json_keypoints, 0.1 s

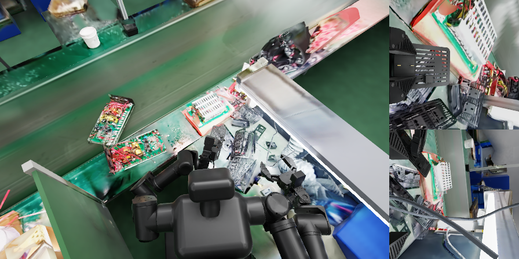R 265 -334 235, 93 27 -26, 27 -96 -4, 108. L 444 -97 93, 73 -31 -61, -39 -92 0, 35. Camera -132 48 1278, 49 -2 -87, -9 -100 -2
{"right": {"points": [153.9, -366.6, 266.2, 247.9, -272.7, 237.0, 282.3, -395.6, 232.1]}, "left": {"points": [356.3, -59.4, 166.0, 433.4, -121.9, 93.1, 454.8, -71.5, 93.2]}}

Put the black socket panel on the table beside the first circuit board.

{"left": {"points": [360.2, -28.2, 170.1, 446.9, -70.2, 98.0, 453.6, -51.4, 97.9]}}
